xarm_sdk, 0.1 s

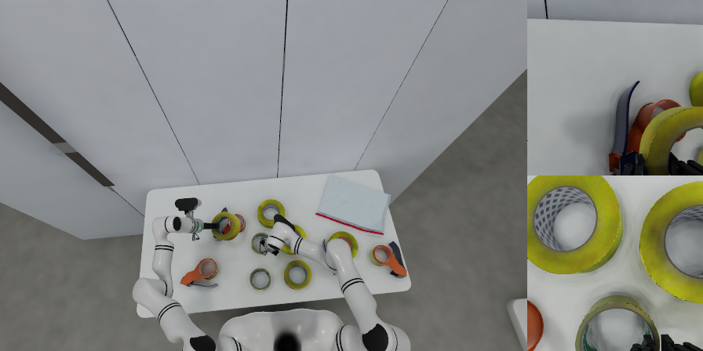R 360 23 55, 11 8 -99, -70 -70 -14, 7. L 459 252 135, 23 -31 -92, -11 -95 29, 21. Camera 59 47 1397, 45 -2 -90, -8 -100 -2
right.set_servo_cartesian([360.1, 23.2, 55.2, -172.2, -1.0, -44.9])
right.set_gripper_position(100)
left.set_servo_cartesian([458.9, 252.5, 134.8, 162.4, -14.5, -2.2])
left.set_gripper_position(283)

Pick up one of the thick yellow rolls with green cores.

right.set_servo_cartesian([360.5, 22.1, 54.3, -172.1, -1.1, -44.9])
right.set_gripper_position(358)
left.set_servo_cartesian([459.9, 253.5, 135.8, 162.4, -14.6, -2.1])
left.set_gripper_position(0)
